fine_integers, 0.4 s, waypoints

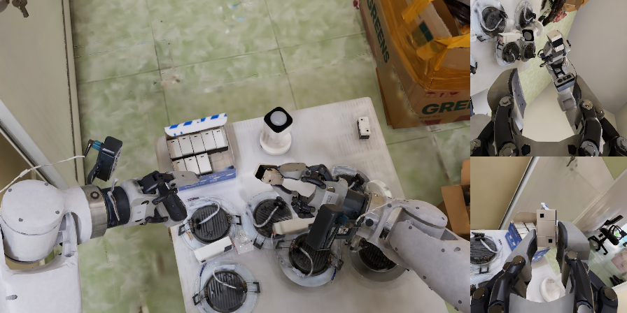R 444 -86 207, 50 86 11, 65 -46 60, 23. L 424 64 264, 23 -85 -47, 33 -39 86, 61. Camera 130 34 1128, 37 -5 -93, -15 -99 0
44400,-8569,20681,-12717,-14375,-21044,2271,42392,6446,26395,20036,4899,286,6100

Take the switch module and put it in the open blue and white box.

42186,-4623,24043,-7188,-16864,-20956,879,41819,2618,26059,18039,5653,-2852,4733
